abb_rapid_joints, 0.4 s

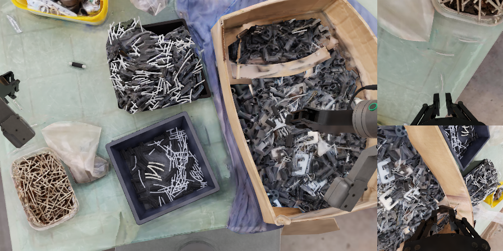R joints 64 75 -92 -117 -33 -30 29, 311 -151 179, 10 57 -82, 14 81 58, 19. L joints -85 66 126 -88 17 -19 -48, 359 398 52, 0 -1 -100, -67 74 0, 11. Camera 163 29 1059, 15 1 -99, 4 -100 0
T_ROB_R: MoveAbsJ [64.4,74.5,-92.3,-116.7,-33.4,-30.4,28.8], vmax, fine, tool0;
T_ROB_R: g_MoveTo 19.2;
T_ROB_L: MoveAbsJ [-84.9,66.1,125.5,-87.6,17.1,-18.5,-47.5], vmax, fine, tool0;
T_ROB_L: g_MoveTo 11.1;

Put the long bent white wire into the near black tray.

T_ROB_R: g_MoveTo 20.4;
T_ROB_L: MoveAbsJ [-81.2,63.2,126.0,-83.7,17.6,-17.9,-43.7], vmax, fine, tool0;
T_ROB_L: g_MoveTo 10.4;
